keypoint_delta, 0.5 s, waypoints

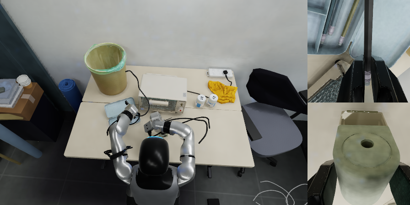R 75 1014 457, 28 96 1, -21 5 98, 47. L -132 1018 597, -15 84 51, -67 -47 58, 6. Camera 1106, 2 84 54, 100 -2 0

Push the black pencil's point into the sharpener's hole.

R452534518495501533526495446 L455495462533518481538495508
